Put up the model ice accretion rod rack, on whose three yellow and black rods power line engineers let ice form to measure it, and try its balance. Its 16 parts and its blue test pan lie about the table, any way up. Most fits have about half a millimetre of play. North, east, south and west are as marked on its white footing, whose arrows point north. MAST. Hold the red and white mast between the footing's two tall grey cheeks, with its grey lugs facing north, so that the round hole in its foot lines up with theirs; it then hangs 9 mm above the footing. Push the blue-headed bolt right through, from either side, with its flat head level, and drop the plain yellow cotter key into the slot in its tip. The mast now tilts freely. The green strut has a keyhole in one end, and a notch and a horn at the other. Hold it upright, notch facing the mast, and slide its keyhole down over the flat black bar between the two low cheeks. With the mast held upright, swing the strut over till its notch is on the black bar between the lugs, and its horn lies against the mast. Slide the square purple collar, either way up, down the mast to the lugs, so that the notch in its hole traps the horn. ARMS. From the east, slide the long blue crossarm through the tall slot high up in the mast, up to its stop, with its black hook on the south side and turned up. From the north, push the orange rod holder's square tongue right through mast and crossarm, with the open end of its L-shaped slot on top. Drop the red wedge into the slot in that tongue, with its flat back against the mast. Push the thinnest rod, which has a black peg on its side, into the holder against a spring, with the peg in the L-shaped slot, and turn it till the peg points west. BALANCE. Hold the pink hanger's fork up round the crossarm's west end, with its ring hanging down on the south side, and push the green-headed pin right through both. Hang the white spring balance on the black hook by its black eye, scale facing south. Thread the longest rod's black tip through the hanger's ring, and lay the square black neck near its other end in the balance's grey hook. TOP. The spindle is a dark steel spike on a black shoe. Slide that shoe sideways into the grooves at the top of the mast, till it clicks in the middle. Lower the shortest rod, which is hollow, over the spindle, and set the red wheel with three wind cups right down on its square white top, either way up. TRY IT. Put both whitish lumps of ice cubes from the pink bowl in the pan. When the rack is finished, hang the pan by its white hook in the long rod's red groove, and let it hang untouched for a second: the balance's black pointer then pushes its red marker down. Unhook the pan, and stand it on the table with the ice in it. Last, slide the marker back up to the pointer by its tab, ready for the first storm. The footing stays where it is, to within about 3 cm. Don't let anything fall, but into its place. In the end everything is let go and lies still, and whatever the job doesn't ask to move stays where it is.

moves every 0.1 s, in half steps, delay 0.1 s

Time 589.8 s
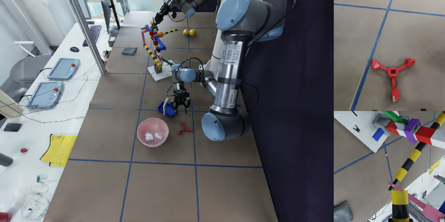C554 R467669585434562458487435425022 L518736411511582444402500481059

R502254430514476579490
R505302448511484563490
R514288457511486565490
R520290469511490563490
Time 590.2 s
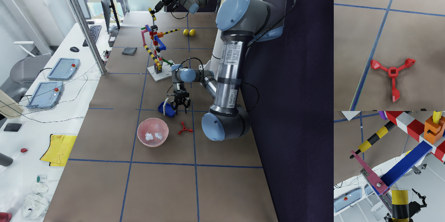C554 R466642577423543453514440421022 L518736411511582444402500481059

R525288479511494563490
R529300486509496560490
R528330495509498552490
R524374499506500538490
